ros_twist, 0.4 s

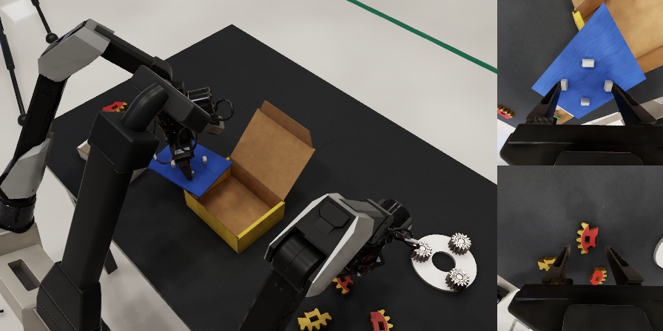R 377 -304 51, 10 18 -98, 87 -49 0, 64. L 317 129 98, 15 -10 -98, -54 -84 0, 85. Camera -106 -516 964, 45 47 -76, 72 -69 0

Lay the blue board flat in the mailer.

right_twist: {linear: {x: 0.000, y: 0.000, z: 0.000}, angular: {x: 0.00, y: 0.00, z: 0.00}}
right_gripper: {position: 0.064}
left_twist: {linear: {x: -0.011, y: -0.114, z: 0.000}, angular: {x: 0.01, y: -0.02, z: -0.19}}
left_gripper: {position: 0.059}
